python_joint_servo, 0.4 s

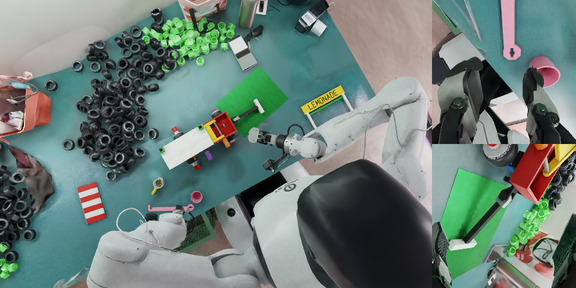R joints -15 -40 -40 -124 -117 0 44, 292 -51 111, 56 56 -62, 36 51 78, 110. L joints -40 -50 107 -130 -106 -3 14, 153 375 97, 0 0 -100, 87 -50 0, 38. Camera 296 130 1265, 4 -2 -100, -48 -88 0
right.servo_j([-0.255, -0.706, -0.697, -2.173, -2.048, -0.002, 0.772])
right.gripper.move(0.110)
left.servo_j([-0.692, -0.871, 1.871, -2.261, -1.849, -0.047, 0.248])
left.gripper.move(0.038)

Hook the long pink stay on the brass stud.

left.servo_j([-0.627, -0.854, 1.829, -2.226, -1.844, -0.053, 0.264])
left.gripper.move(0.039)
